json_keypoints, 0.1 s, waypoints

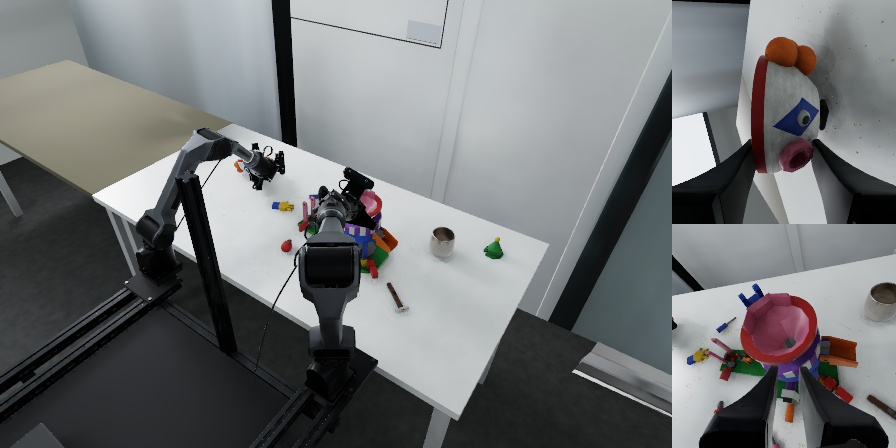R 319 -132 239, 77 23 -60, 7 -96 -28, 16. L 501 435 71, 43 79 -43, -32 -32 -89, 46. Camera -458 -636 948, 63 45 -63, 59 -81 1
{"right": {"points": [227.2, -159.1, 310.8, 318.1, -114.5, 243.9, 320.5, -149.3, 233.9]}, "left": {"points": [449.6, 340.2, 122.8, 490.3, 425.0, 41.2, 511.5, 446.0, 100.5]}}

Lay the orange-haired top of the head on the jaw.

{"right": {"points": [227.1, -160.1, 310.0, 318.0, -114.8, 243.5, 320.6, -149.9, 233.2]}, "left": {"points": [449.0, 334.7, 145.4, 491.2, 421.6, 69.4, 508.6, 438.2, 116.7]}}
